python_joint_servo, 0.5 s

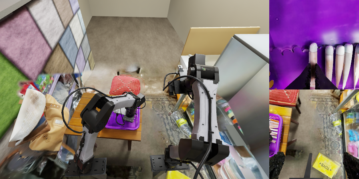R joints -14 78 98 -85 -6 -12, 276 -275 308, 43 0 -90, -1 -100 -1, 94. L joints -44 120 81 -57 -8 -119, 272 -1 11, 2 16 -99, 96 -27 -3, 8. Camera -125 -19 810, 64 -4 -76, -5 -100 1
right.servo_j([-0.239, 1.359, 1.711, -1.479, -0.099, -0.209])
right.gripper.move(0.094)
left.servo_j([-0.766, 2.090, 1.416, -0.993, -0.132, -2.076])
left.gripper.move(0.008)

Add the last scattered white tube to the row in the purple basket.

left.servo_j([-0.759, 2.136, 1.491, -0.998, -0.133, -2.068])
left.gripper.move(0.002)
